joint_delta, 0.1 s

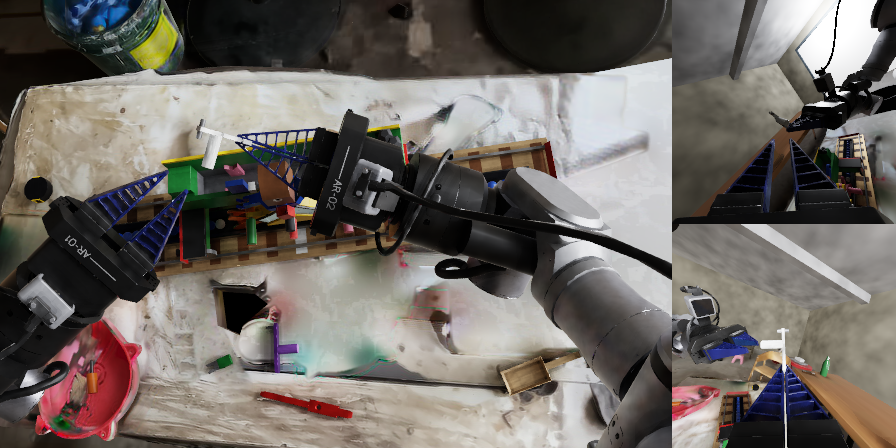R joints -34 -39 56 -63 -5 -68 -69, 378 -14 303, 21 91 36, 90 -32 29, 4. L joints 11 30 -20 -107 -29 -40 74, 329 55 313, 58 -78 24, -60 -60 -53, 24. Camera 142 -205 855, 26 17 -95, 3 -99 -17

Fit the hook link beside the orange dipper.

R450458540480512520600496 L454533523529463444548503
